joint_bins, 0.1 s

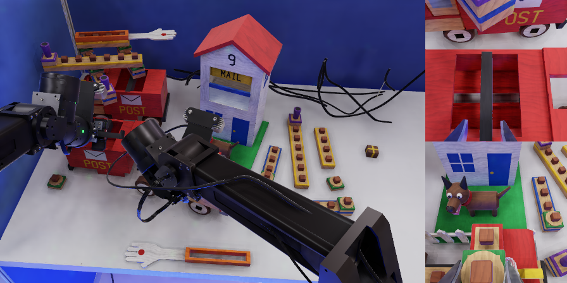R joints 45 130 118 -48 48 53, 470 -18 150, 74 -30 -61, -37 -93 0, 31. L joints -9 119 97 -23 -1 0, 560 215 125, 65 -10 -75, -15 -99 0, 26. Camera 8 -6 701, 68 -4 -73, -2 -100 3

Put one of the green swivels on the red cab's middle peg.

128 128 129 127 128 129 0 128 128 128 128 128 128 73
